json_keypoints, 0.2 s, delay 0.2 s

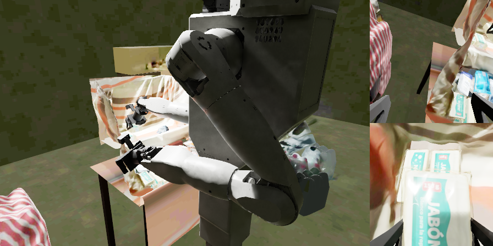R 752 -52 116, 60 3 -80, 1 -100 -3, 64. L 362 234 161, 93 -4 -36, 7 -95 30, 89. Base. Head 0 54. Camera -454 701 644, 66 -67 -34, -71 -71 0
{"right": {"points": [679.7, -56.2, 211.4, 751.7, -10.5, 117.2, 752.5, -94.3, 114.4]}, "left": {"points": [249.9, 239.1, 204.7, 365.7, 182.1, 177.7, 357.6, 285.9, 144.7]}, "base": [0.0, 0.0, 0.000], "head": [0.000, 0.947]}

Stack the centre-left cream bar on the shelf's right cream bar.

{"right": {"points": [740.3, -62.8, 197.7, 807.5, -41.8, 98.2, 807.2, -84.6, 98.2]}, "left": {"points": [249.9, 238.9, 204.5, 365.8, 182.1, 177.6, 357.5, 285.9, 144.6]}, "base": [-0.2, 0.0, -0.001]}
